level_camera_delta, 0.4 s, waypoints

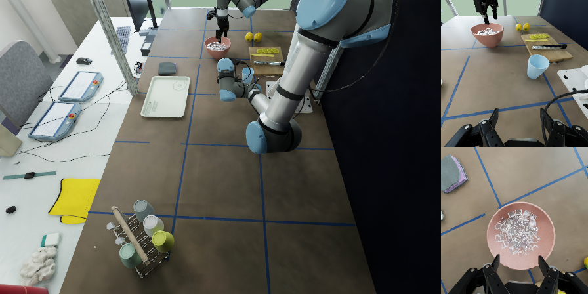R 8 874 1518, 0 100 0, 47 0 88, 88. L 59 912 1091, 14 82 55, 98 -3 -20, 88. Camera 1013, -1 82 57, 100 1 0

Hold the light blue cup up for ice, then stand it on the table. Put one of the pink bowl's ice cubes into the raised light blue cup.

R500500500 L595482582519517498500
